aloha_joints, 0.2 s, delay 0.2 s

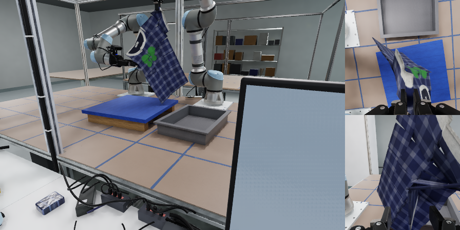R joints 87 -82 106 -56 -15 -150, 442 -4 323, -14 98 -14, 99 14 1, 58. L joints -101 -104 -28 -138 90 -96, 434 152 623, -1 0 -100, 100 -10 -1, 12. Camera 1451 774 411, -84 -44 -31, -46 89 0
[-1.771, -1.814, -0.490, -2.407, 1.575, -1.681, 0.13, 1.522, -1.424, 1.849, -0.978, -0.254, -2.626, 0.66]

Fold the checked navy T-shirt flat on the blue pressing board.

[-1.771, -1.814, -0.490, -2.407, 1.575, -1.681, 0.00, 1.536, -1.429, 1.859, -1.012, -0.242, -2.597, 0.66]
